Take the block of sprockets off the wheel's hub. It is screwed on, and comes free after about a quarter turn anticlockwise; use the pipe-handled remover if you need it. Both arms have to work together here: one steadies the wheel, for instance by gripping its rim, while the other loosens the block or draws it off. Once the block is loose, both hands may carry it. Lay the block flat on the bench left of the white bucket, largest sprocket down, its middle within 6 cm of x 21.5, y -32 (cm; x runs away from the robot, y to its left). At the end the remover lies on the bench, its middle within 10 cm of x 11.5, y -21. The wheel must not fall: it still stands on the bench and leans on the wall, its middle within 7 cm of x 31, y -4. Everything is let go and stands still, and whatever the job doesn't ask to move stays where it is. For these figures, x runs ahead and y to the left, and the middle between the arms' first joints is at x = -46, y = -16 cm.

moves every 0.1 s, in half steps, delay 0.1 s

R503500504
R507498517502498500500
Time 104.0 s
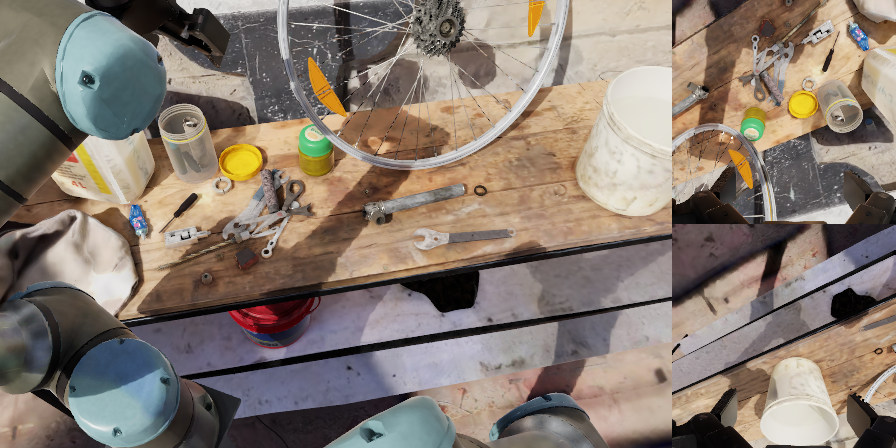C555 R628607329516588544406501534087 L452608392514588545405499530088

R516496538506496497500
R521492564508494497500
R523492586511494494500
R520494606514492496500
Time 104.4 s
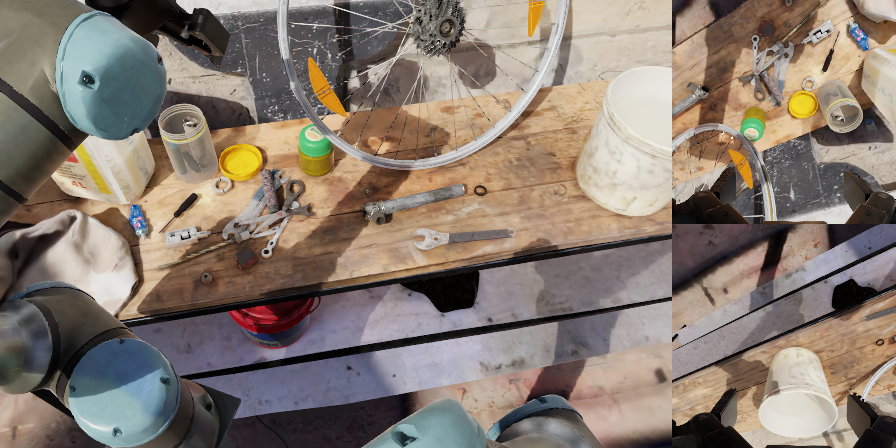C555 R631606337517586548405501532087 L452608392514588545405499530088

R514496625516490496500
R503502645518488497500
R487504662520486497500
R469512674522486501500
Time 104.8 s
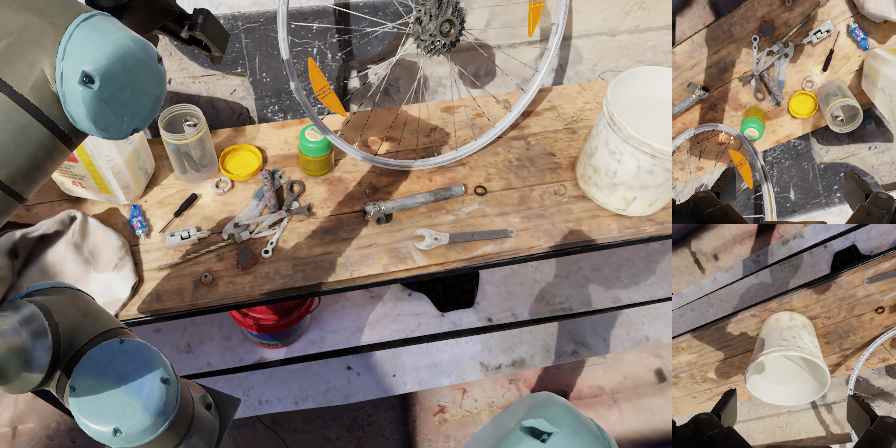C555 R633606361516580557403501525087 L452608392514588545405499530088

R448518681523484503500
R422526685525484504500
R397532681525482504500
R374540674525480508500
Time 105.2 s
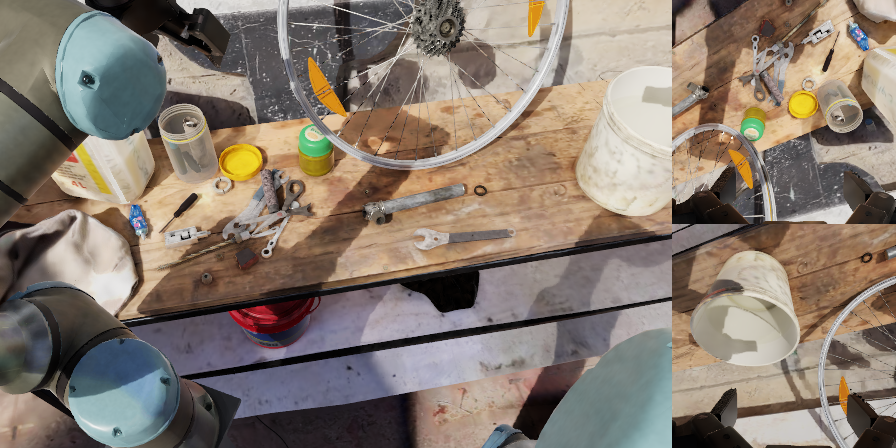C555 R622610394508571570401496515087 L452608392514588545405499530088

R356544660524478511500
R341550642524480513500
R332552623522480513500
R327556602520480513500
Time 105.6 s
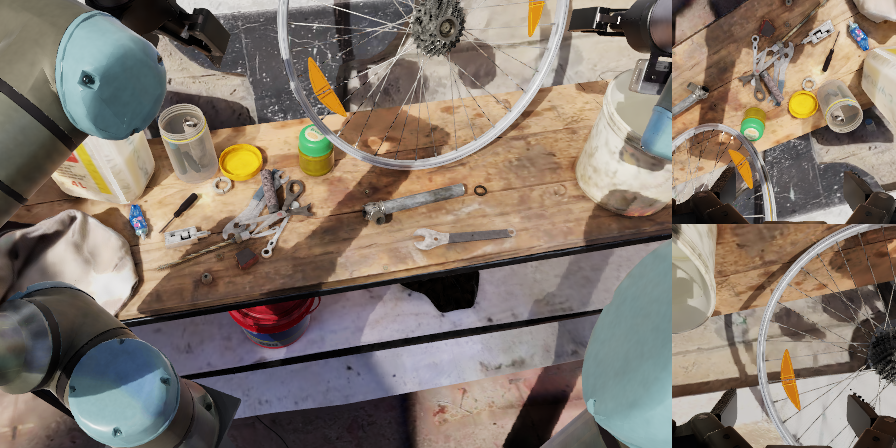C555 R596618423494559581401488501087 L452608392514588545405499530088

R330554583516480514500
R341550562514482514500
R361544545512486512500
R383538529510488511500
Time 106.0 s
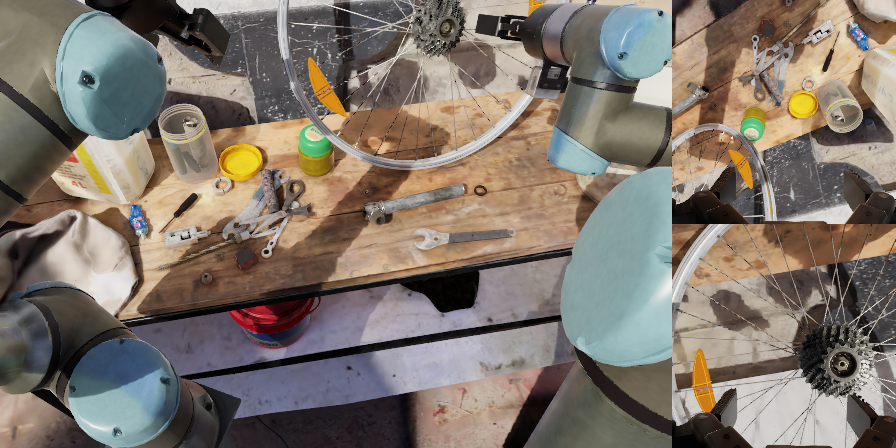C555 R565628437480549585403480488087 L452608392514588545405499530088

R412530519507490507500
R445518510505494505500
R477508505
R494502501
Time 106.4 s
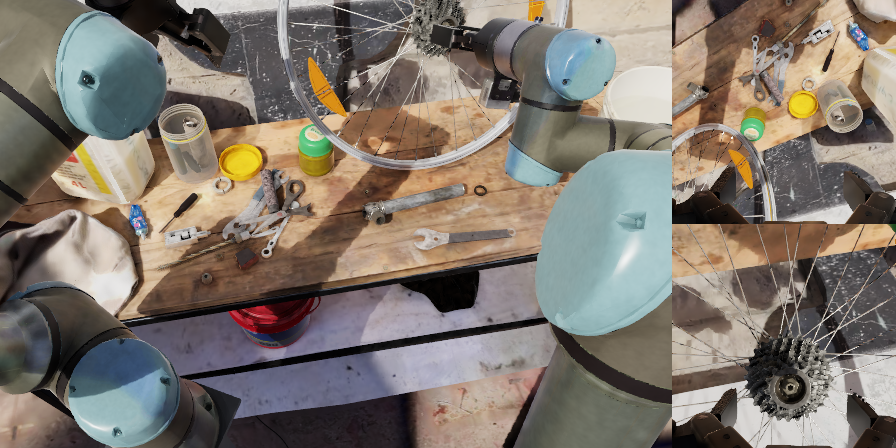C555 R551632440473544586404477482087 L452608392514588545405499530088

hold
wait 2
L503502510502498502500
L510510539507494505500
L522522580514488512500
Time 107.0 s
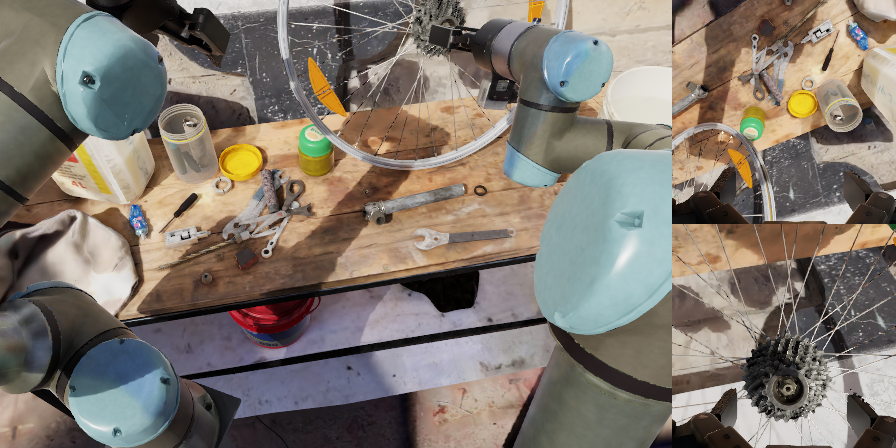C555 R550633440473544586405476482087 L452608392513588545405499530088

L535534614523482517500
L550538632529476520500
L562540636537472519500
L571538629541472516500
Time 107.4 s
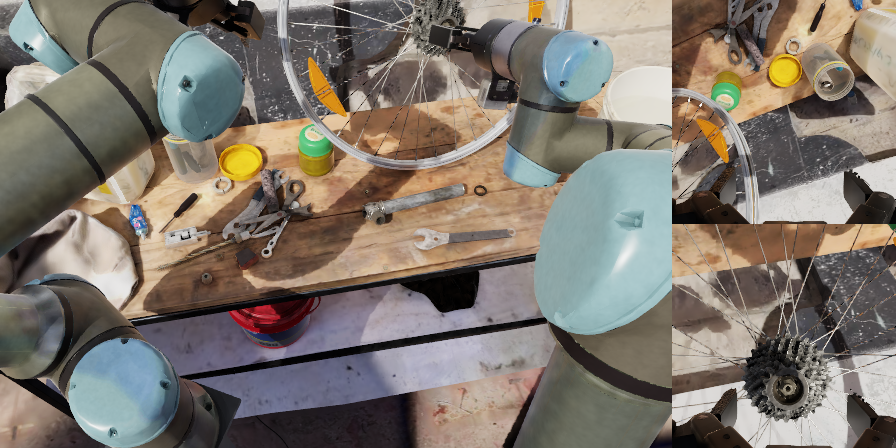C555 R550633440473544586405476482087 L459613414498580559402485516088

L575536614546474513500
L574530592546476511500
L571526569544478508500
L561518546539482504500
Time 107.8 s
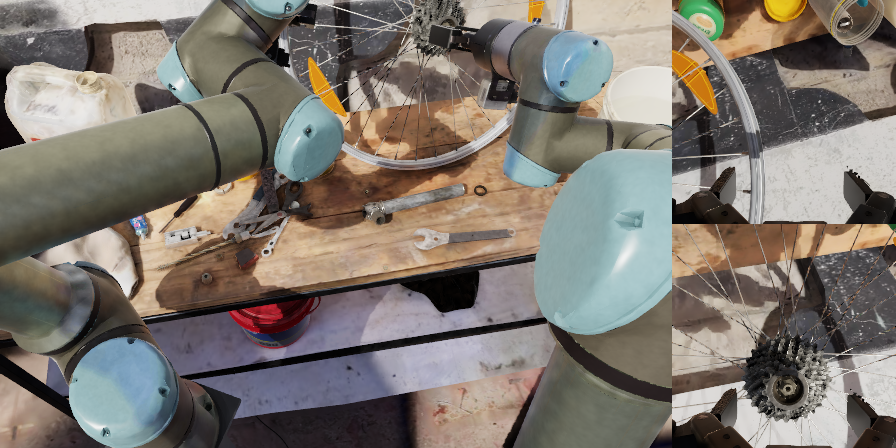C555 R550633440473544586405476482087 L472619434480559578403475494088

L548514527531488502500
L530508514520492501500
L513504506508496501500
hold
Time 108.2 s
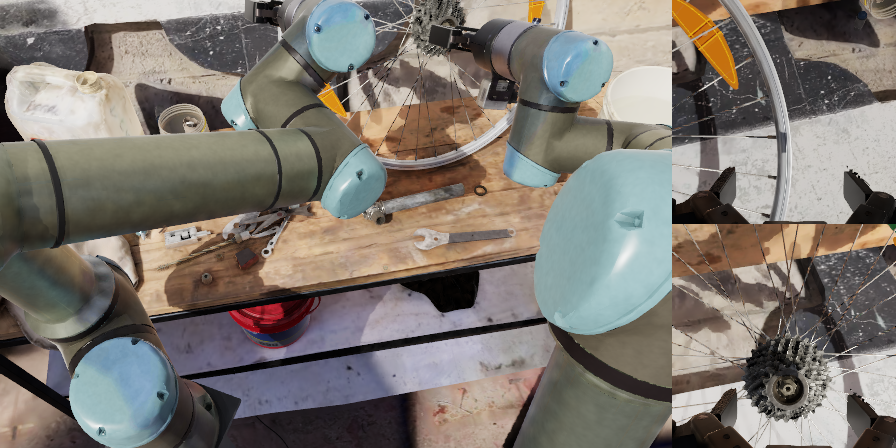C555 R550633440473544586405476482087 L480622439473544585405476482088

hold
hold
hold
R499502506 L499504506500500500460
R498504512 L497508510500500498460
